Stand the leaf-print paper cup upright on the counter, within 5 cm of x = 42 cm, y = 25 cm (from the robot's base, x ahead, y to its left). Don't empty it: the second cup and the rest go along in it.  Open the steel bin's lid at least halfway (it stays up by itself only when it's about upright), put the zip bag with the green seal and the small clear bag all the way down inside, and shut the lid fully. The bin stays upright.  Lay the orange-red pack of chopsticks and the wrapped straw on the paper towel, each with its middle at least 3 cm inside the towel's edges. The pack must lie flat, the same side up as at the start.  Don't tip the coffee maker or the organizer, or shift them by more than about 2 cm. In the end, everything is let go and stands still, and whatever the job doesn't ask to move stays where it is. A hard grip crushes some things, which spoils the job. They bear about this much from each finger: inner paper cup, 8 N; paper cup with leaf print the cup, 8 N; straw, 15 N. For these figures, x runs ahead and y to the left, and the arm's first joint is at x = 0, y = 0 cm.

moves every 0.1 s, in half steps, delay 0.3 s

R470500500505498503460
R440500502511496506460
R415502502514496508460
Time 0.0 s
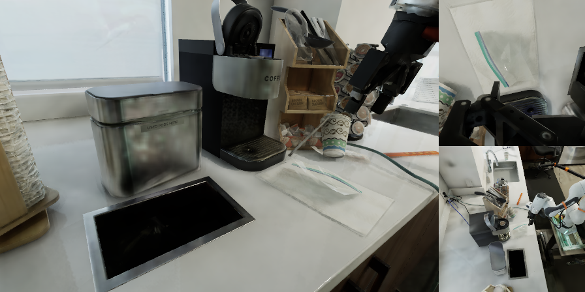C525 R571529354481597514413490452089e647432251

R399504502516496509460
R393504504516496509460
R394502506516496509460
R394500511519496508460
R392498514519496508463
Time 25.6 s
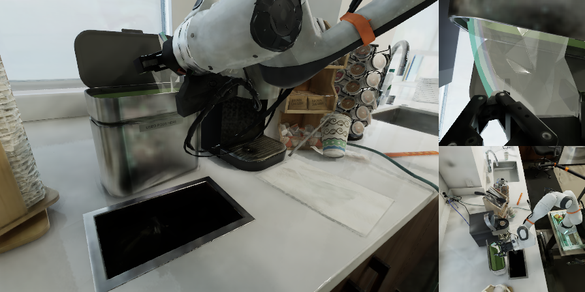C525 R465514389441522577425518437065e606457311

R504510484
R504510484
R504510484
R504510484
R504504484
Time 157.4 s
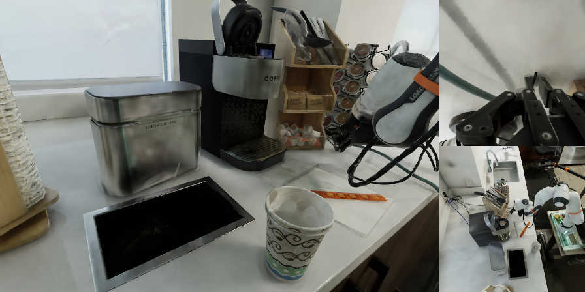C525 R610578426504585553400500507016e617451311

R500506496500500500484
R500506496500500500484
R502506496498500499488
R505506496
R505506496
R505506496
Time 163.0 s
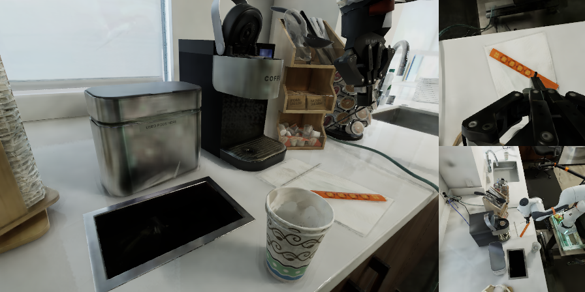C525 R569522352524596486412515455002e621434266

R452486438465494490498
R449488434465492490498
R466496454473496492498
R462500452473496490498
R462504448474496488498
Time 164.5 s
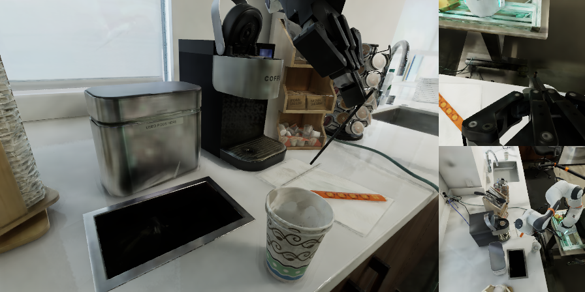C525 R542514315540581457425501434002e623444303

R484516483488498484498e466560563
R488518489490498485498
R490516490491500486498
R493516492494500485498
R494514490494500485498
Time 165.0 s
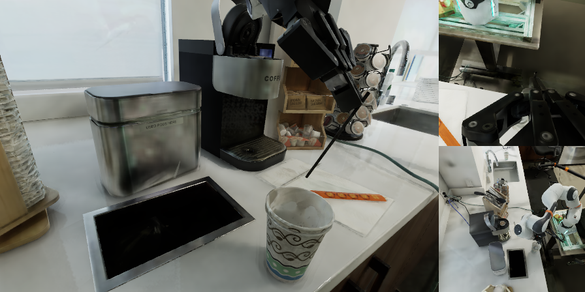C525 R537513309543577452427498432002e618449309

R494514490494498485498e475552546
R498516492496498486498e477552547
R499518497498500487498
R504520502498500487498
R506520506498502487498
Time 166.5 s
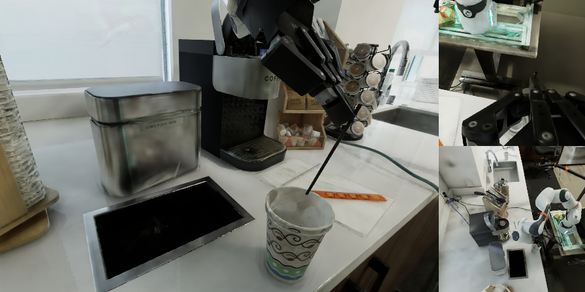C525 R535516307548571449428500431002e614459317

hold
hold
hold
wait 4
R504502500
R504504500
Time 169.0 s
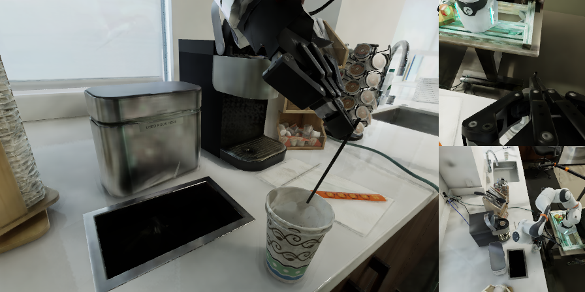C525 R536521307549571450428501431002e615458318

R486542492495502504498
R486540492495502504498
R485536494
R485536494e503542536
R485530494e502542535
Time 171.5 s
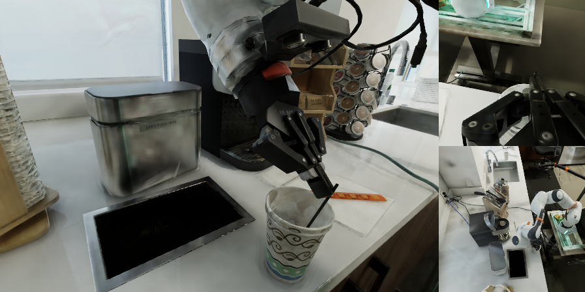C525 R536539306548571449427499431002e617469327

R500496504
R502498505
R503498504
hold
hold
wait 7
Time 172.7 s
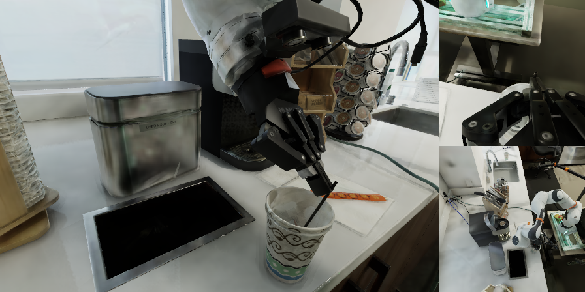C525 R535538306547572449427499431002e617469327

hold
hold
hold
hold
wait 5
R500498500500500500538
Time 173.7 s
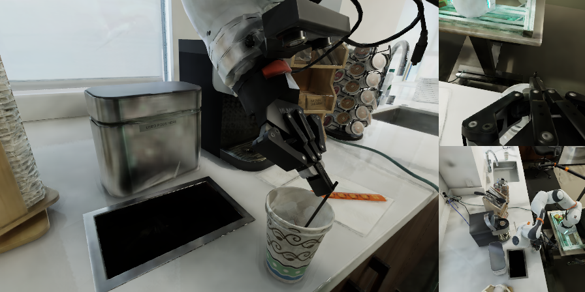C525 R535538307548572450427500431002e616469327

R500498500500500500538
R500498500500500500535
R500498500500500500526
R500498500498500499517
R500498500498500499508e501512507
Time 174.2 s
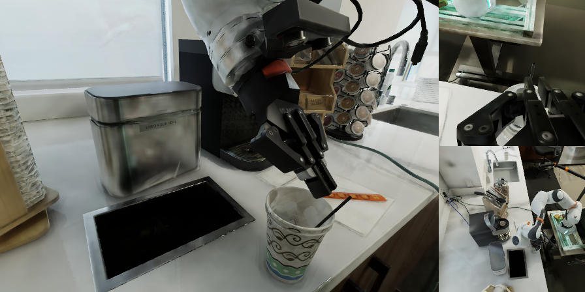C525 R536538307548572450428500431023e616468327

R497474501
R494450503
R488420505
R485400506
R483388507
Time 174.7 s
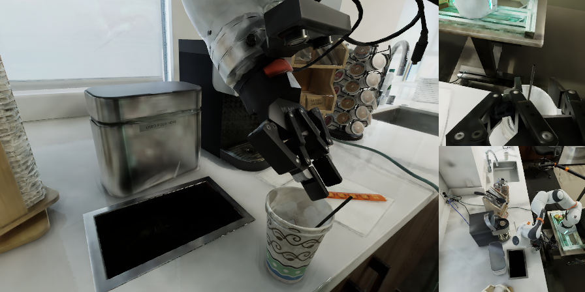C525 R536537307549571450428501430040e616468326

R482386508
R482386508
R482388508
R485420506
R489454503501506498500e485512503
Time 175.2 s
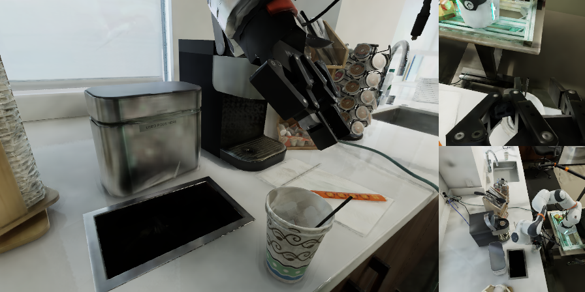C525 R535518308549572450429499429040e614465323

R492482502499506497500e493518510
R495496502499506497500
R495502502496506498500
R495504502498506499500
R495504502
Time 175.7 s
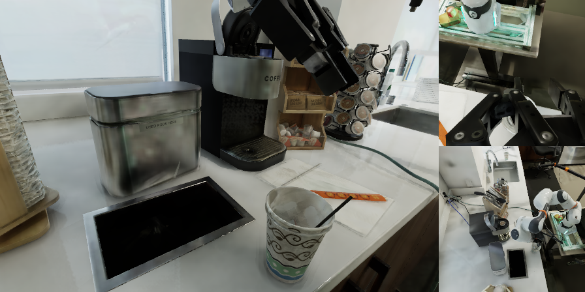C525 R534508309549572452430500429040e611463320

R495502502
R498502504
hold
hold
hold
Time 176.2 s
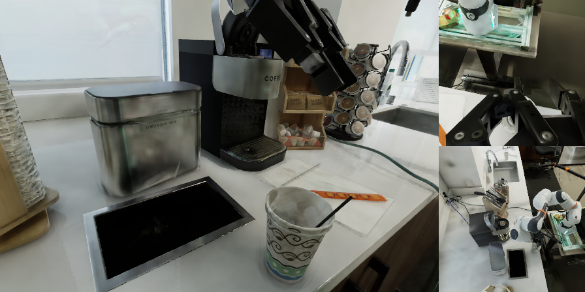C525 R533508309548572450428500431040e611464321

hold
hold
hold
hold
hold
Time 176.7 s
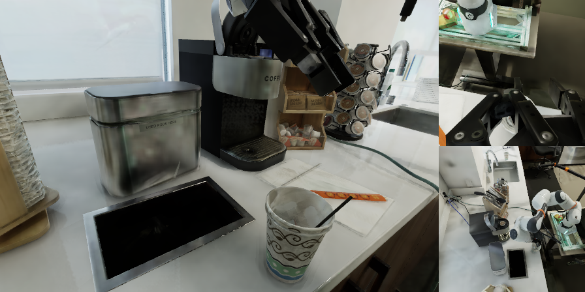C525 R533508309548572449428499431040e611466322

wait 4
R490520519505500503500
R478538540508500507500
R474542545508498507500
R463550553508498511500
R454554552506500515500
R448554549504500514500
R454542534501500512500e475536514
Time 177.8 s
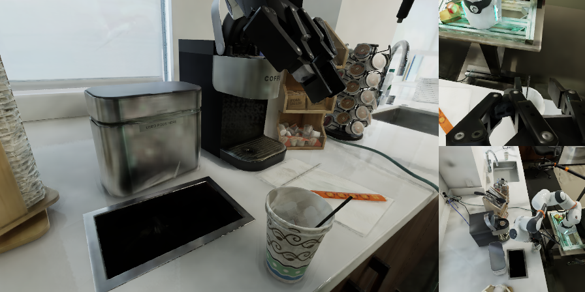C525 R533512315548575454428503431040e611466322

R455538528499500511500e475540514
R455534524499500511500
R456532519498498512500
R458530518496498512500
R460526515496498512500
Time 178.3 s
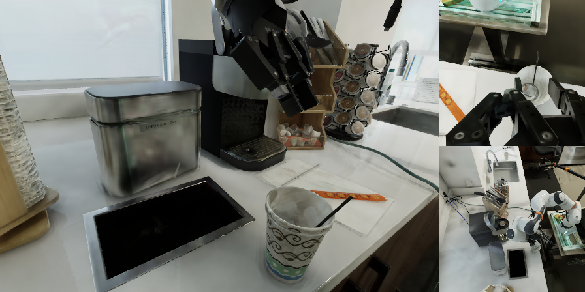C525 R530519323545579458428505431040e609468323

R461526513496500512500
R464526512497500510500
R464526512497500510500e482534513
R465524511497500510500e480534512
R465522506495500509500
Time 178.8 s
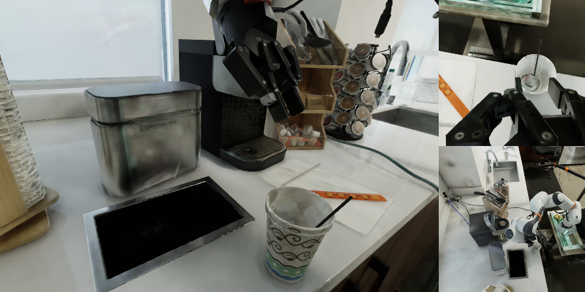C525 R527521326543581460428504431040e608471324

R469518499493500508500
R471514498492500507500
R472512496494500506500
R473510495494500506500
R473510495494500506500
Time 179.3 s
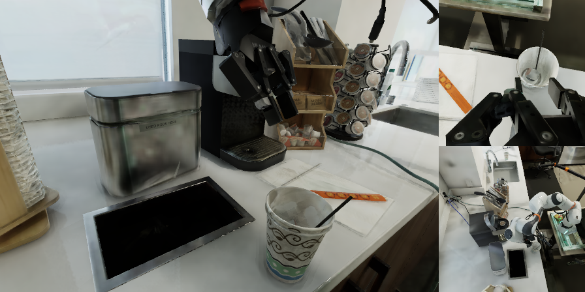C525 R526523328542582461428504431040e607472325

R478510495494500506500
R483510498495500504500
R491506500
R496502503
hold
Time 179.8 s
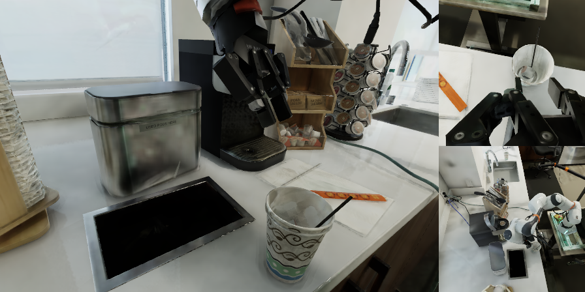C525 R523524327541582459428501431040e606474325

R502496501
R503496499
hold
hold
R504500502
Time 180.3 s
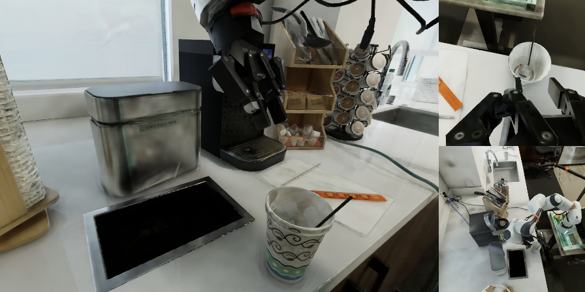C525 R522525327540582458428499431040e605475326

R504500502
R504500502
hold
hold
hold
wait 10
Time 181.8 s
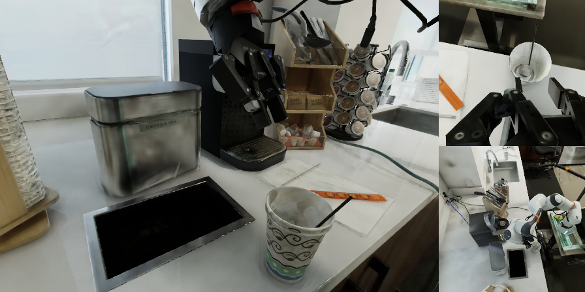C525 R523525328540582459428500431040e606475326

hold
R516506475504500505500
R532512449507498508500
R535512444509500509500
R549510431510502510500
R553512422511502513500
R548510428509504512500
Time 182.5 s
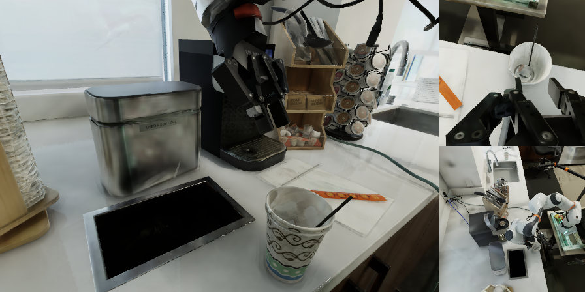C525 R524526325539583461429500429040e609473326

R551512423511504513500
R551512418511504513500
R541508429509506512500
R537514440509506509500
R528520452507506508500
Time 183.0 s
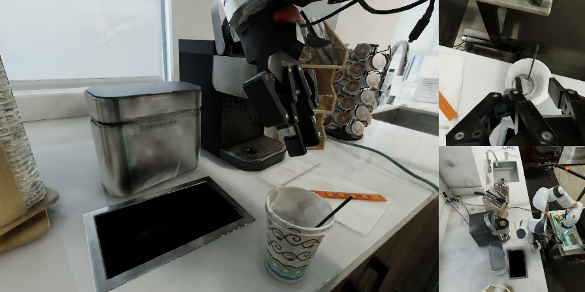C525 R532530315535588468431501428040e624467328

R516514466502506508500
R509516475502506508500
R505514482502508508500e529500502
R501512485501508507500e526500503
R498504487501508507500
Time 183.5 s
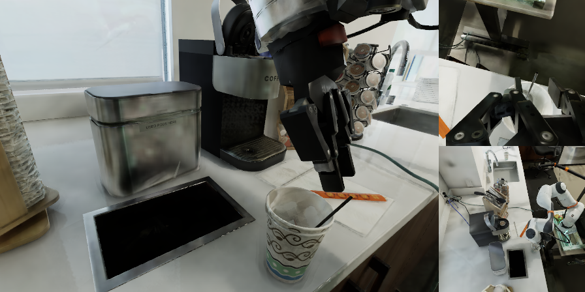C525 R539535306533590472432502427040e634464328

R496502491502506505500
R493502492502506505500
R493504492502506505500
R493506492502506505500
R495506493502508505500
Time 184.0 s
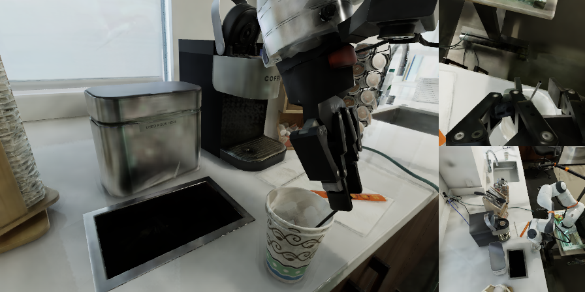C525 R541539303533590471432501427040e636464328

R494504494502508505500
R491498495501508507500
R488492496501508507500
R488490496501508507500
R486488497501506507500
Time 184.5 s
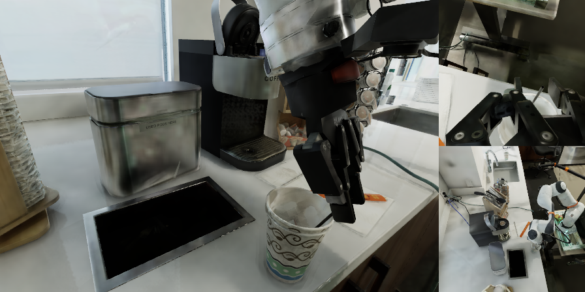C525 R542542303533590472432502427040e637464328

R486486497501506507500
R488486496502506505500
R493488496500504504500
R496492495
R499496497
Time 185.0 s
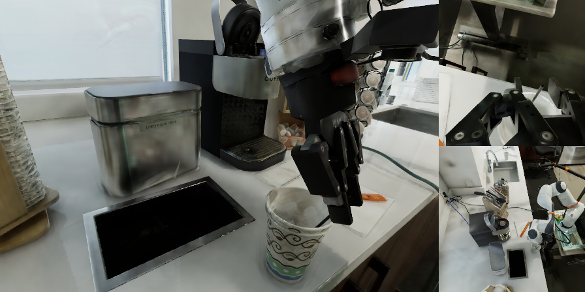C525 R541542303531591471430501428040e637464328

R500500496
R500502496
R500502496
hold
hold
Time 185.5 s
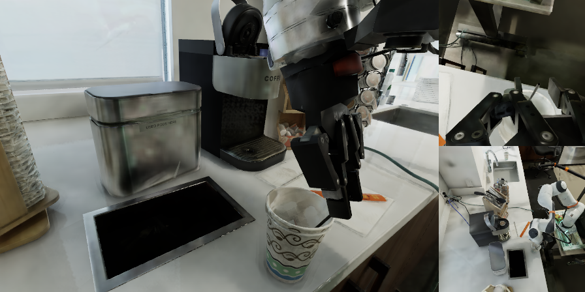C525 R541541303529591472429501429040e638464328

hold
hold
hold
hold
R499500502503500499460
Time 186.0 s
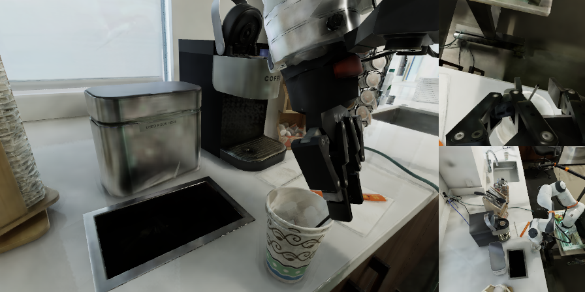C525 R541541302529591470429499429040e639466329

R501500503503500499460
R502500501503500499463
R502500501501500498473
R502500501501500498482
R501500503501500498492
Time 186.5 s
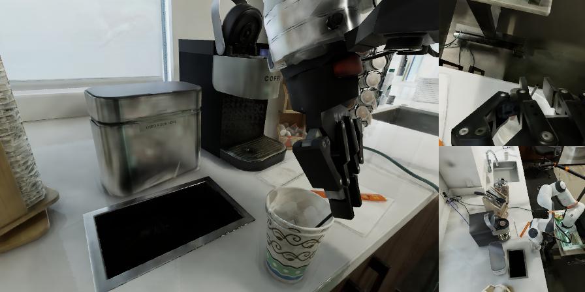C525 R540541302529591471429500429022e639466329

hold
hold
hold
hold
hold
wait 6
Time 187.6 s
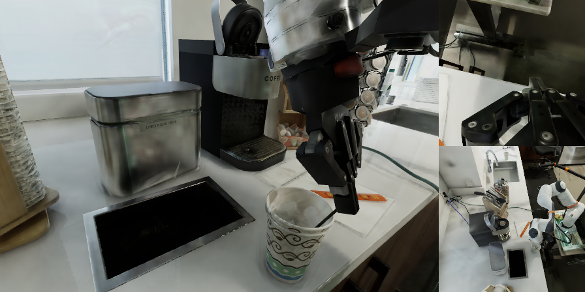C525 R540541302529591471429500429003e639465329

hold
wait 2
R493492501492500493497
R489484503484500487497
R481482506478498481497
R476480507476498478497
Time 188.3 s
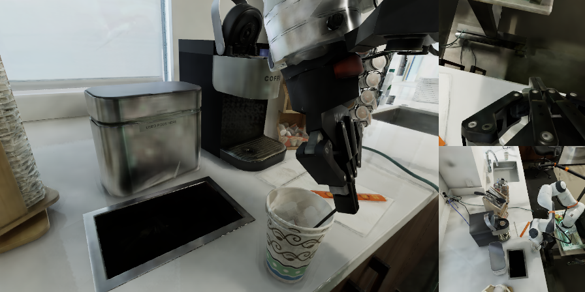C525 R541541302529591472429501429003e638465328

R471480507473498479497
R471480507473498479497
R471482507470498479497
R471484507470498479497
R476490503474498486497
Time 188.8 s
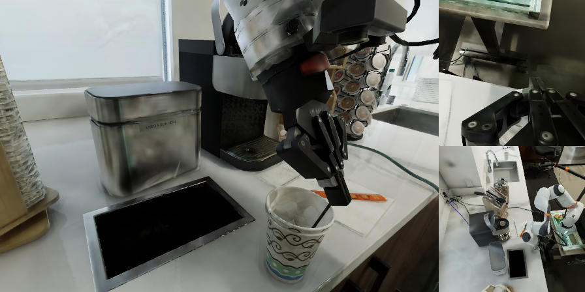C525 R538539304542582462429503430003e626468329

R479496500478500490497
R488504498482500495497
R493508496485500499497
R497514496488500501497
R498518495490500501497
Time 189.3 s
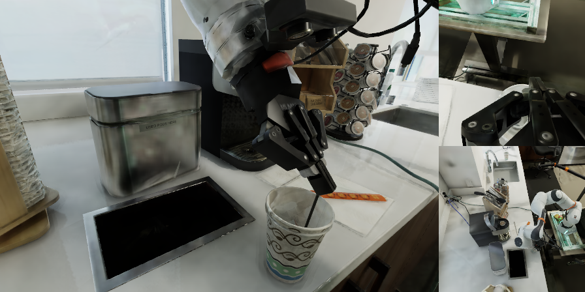C525 R535537306550574455429504429003e616471328

R498520495490498501497
R496522495490498501497
R496526495492498502497
R494528494492498502497
R494524494494498503497
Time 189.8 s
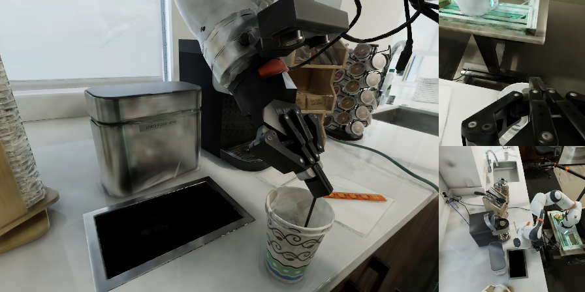C525 R535539306550573453429503430003e615473329

R493520496494500503497
R493516496495500504497
R493514496495500504497
R493514496495500504497e501526514
R493514496495500504497e501526514
